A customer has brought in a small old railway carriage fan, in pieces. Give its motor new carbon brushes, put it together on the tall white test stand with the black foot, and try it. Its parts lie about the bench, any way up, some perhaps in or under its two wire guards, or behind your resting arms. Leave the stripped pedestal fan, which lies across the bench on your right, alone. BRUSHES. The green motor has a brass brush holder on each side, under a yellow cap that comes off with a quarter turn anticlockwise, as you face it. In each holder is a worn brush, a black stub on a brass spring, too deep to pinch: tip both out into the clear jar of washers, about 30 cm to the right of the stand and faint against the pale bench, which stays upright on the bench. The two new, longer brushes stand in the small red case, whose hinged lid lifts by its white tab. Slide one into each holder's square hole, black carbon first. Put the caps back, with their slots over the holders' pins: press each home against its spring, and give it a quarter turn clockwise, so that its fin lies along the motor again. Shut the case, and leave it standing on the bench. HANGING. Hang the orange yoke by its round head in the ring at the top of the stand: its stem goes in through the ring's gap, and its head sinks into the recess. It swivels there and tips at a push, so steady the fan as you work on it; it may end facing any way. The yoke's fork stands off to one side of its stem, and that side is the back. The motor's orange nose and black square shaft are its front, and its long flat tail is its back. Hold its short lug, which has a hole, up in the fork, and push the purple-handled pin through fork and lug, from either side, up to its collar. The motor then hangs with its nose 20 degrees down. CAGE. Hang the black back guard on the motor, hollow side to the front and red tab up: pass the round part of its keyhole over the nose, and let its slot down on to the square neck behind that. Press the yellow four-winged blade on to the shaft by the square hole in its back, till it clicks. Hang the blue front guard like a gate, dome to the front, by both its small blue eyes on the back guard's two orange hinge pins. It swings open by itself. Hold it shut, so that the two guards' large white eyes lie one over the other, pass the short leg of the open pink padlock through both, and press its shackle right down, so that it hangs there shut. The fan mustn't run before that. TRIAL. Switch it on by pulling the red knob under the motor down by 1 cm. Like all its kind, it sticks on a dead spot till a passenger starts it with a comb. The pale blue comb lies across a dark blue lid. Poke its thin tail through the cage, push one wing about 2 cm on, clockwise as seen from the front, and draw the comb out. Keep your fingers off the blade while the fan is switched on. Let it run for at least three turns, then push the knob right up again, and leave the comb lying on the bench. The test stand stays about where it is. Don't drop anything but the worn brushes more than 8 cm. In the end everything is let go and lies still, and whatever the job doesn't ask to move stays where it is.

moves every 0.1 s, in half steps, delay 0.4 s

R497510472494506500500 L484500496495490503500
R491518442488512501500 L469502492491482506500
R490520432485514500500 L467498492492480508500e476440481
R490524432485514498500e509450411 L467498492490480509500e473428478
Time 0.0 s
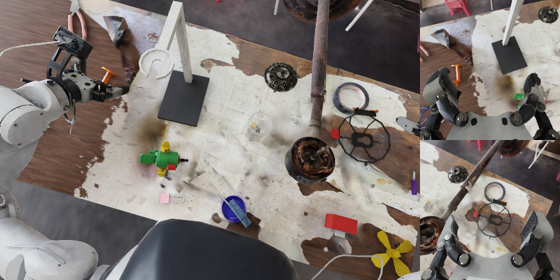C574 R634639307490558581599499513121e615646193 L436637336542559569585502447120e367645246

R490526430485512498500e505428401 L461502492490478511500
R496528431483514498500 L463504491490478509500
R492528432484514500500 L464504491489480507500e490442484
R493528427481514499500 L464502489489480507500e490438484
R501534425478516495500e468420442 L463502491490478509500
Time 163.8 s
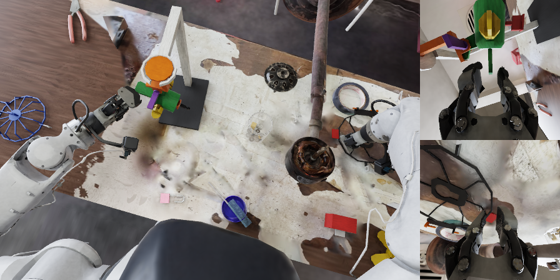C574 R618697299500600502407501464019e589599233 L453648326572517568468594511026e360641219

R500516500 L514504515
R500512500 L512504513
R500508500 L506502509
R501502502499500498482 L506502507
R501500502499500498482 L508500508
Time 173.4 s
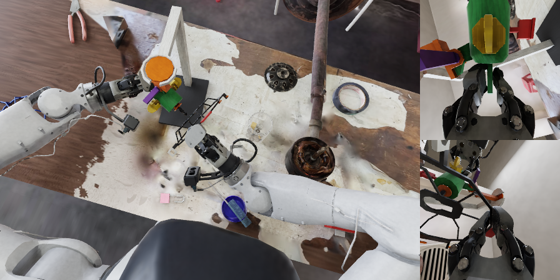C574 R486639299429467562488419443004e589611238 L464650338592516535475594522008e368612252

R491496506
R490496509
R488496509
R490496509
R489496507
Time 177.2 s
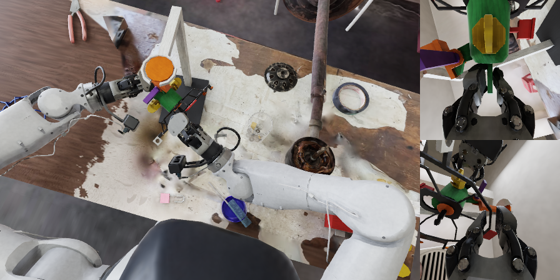C574 R476641307428467562489419443016e579613245 L464650338592516535475594522008e368612252

R544520463
R548524464
R544516472494500493500
R545508476491496488500
R557502472489494482500
R564504468488494478500
R564504468489494480500
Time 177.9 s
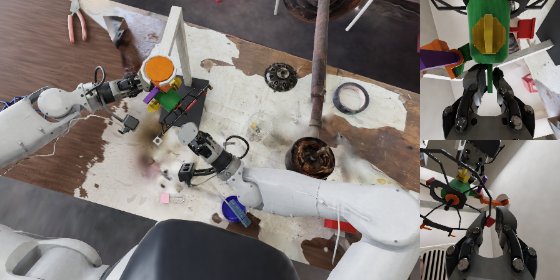C574 R483644301428468561488419443016e585612242 L464650338592516535475594522009e368612252

R564504468487494481500
R566504468486494479500
R566502470489494480500e540466409
R565502470489494480500e539478407
R566504470487494481500
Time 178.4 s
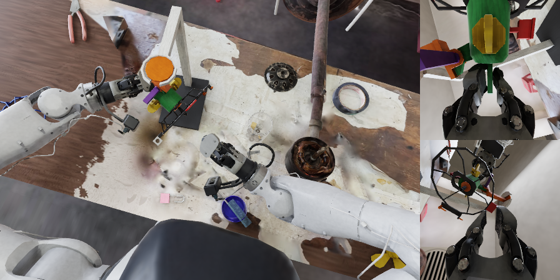C574 R497647293420488559478415452016e595600227 L464650338592516535475594522009e368612252

R565504470489494482500
R565504470489496482500
R565506470489494480500e511486418
R565506470489494480500e511494425
R568504474489496480505
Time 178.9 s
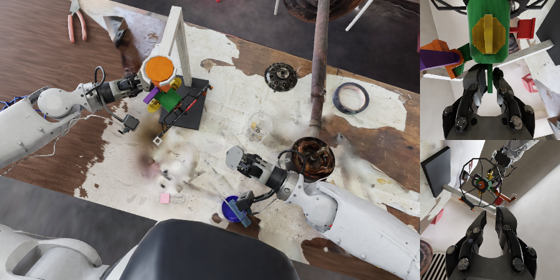C574 R513650284416511553465415461016e603591205 L464650338592516535475594522009e368612252

R565508472489494480505
R565508472489494480500
R565510472489494480500
R565510472488494478500e492490461
R565512470486494479500e493494467
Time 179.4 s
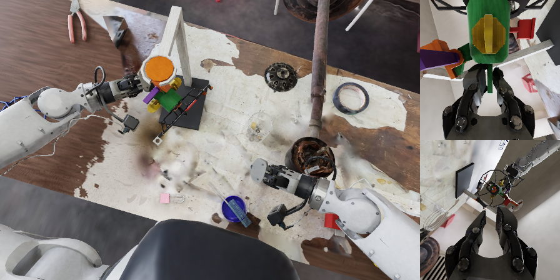C574 R529654275416532544452418468019e604586188 L464650338592516535475594522009e368612252

R565510470489496482500
R565512472489496480500
R565514470486494479500
R565514470487492481505
R565516470487494481505
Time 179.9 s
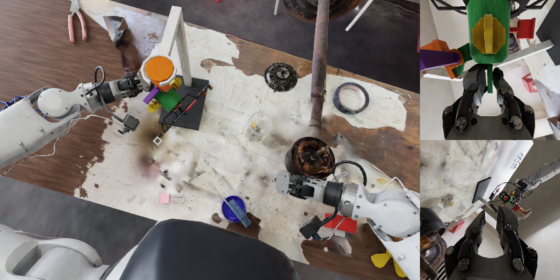C574 R545658266421552533440425474021e601582180 L464650338592516535475594522009e368612252

R564518468486494479500
R562516469486492479500
R564516468487492481500e501502498
R564520468487494481500e503504497
R537512482493498489500
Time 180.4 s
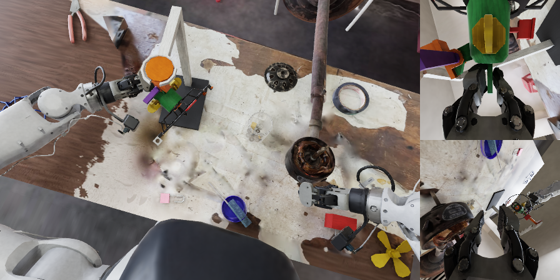C574 R562662258431569520428434479025e597579178 L464650338592516535475594522009e368612252

R537510482493496488500
R552516472487494483500
R562520469485494481500
R536514480491496490500
R536514480491496488505
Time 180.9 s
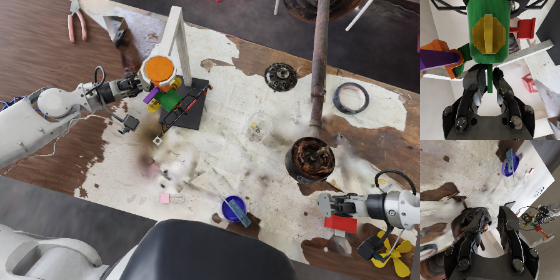C574 R576666250441580509420444481026e596578178 L464650338592516535475594522009e368612252

R552518470487492483505
R563522465487492481500e503502510
R538514480491496490500e505504503
R534514481491496490500
R551520472487494483500
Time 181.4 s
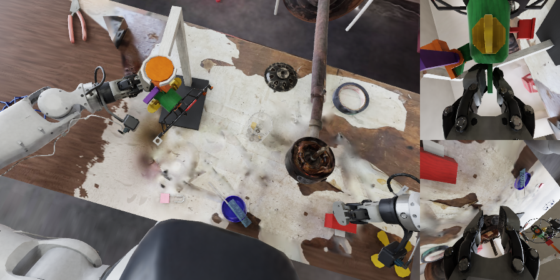C574 R588670244453588498413454481029e595577180 L464650338592516535475594522009e368612252

R561522465485494481500
R536514478491496490500
R536516480491496488500
R552522472487494483500
R560524468487494481500
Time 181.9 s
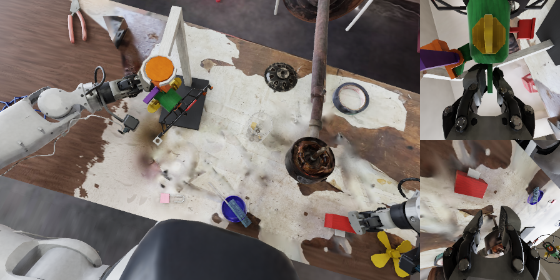C574 R602675237467593487408465480030e596577183 L464650338592516535475594522009e368612252

R536516480491496490500
R536516480491496490500
R551522472488494485500
R557526466487494481500
R536518478491498488500
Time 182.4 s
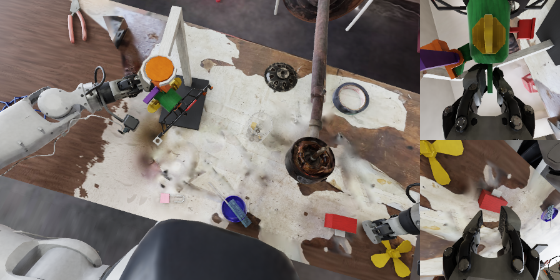C574 R614679230481595476405476478030e596577186 L464650338592516535475594522009e368612252

R534518479491498490500
R551524472488494485500
R554528469487494483500
R534520479491496490500
R526516483492498492500
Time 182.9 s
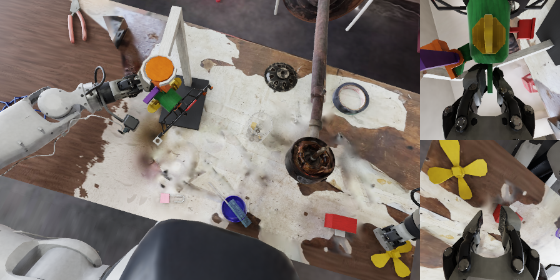C574 R626684224495594467404486475030e597579190 L464650338592516535475594522009e368612252

R531516484494498491500
R527516485494498493500
R521514486494498493500e499502519
R518512489497498495500e495500520
R515508488495498495500
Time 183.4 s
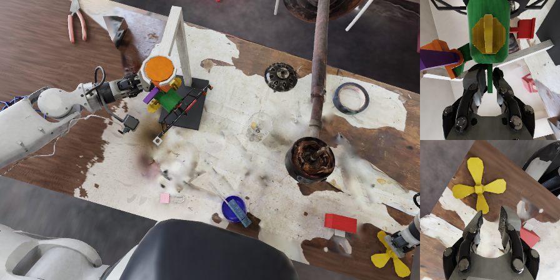C574 R637688218508591459404495472030e599581193 L464650338592516535475594522009e368612252

R512506491495498495500
R512506493
R513506494499500496500
R512508493497500495500e493498519
R505506495e490496523
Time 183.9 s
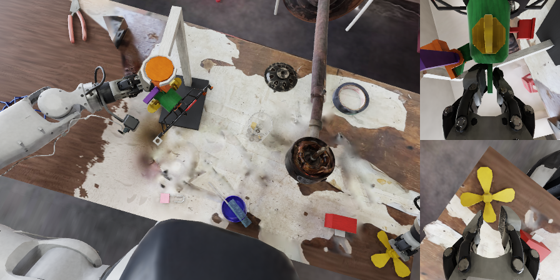C574 R642691215513588455405499470030e599582197 L464650338592516535475594522009e368612252

R503500495
hold
hold
hold
hold
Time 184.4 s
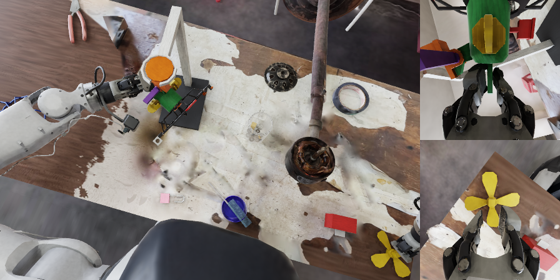C574 R645692214517587454405502469030e599582200 L464650338592516535475594522009e368612252

R498520494
R499534490
R498534486501500502500
R499528488
R499524490e497504521
R499520490e493502529
R500508492
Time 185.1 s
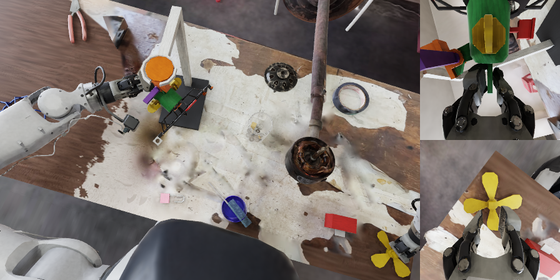C574 R645696213517587454405502469030e599584201 L464650338592516535475594522009e368612252

R498508494499502502500
R498512494
R500516494e495504520
R502516493e491502527
R502506493
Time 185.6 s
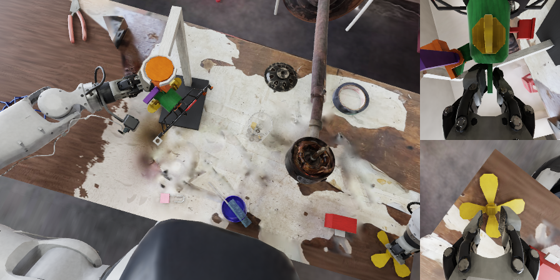C574 R645700211516587454405501469030e599585204 L464650338592516535475594522009e368612252

R501502496498500499470
R500500500500500500470
R500500500500500500484
R498500501500500500486
R498502501500500500486
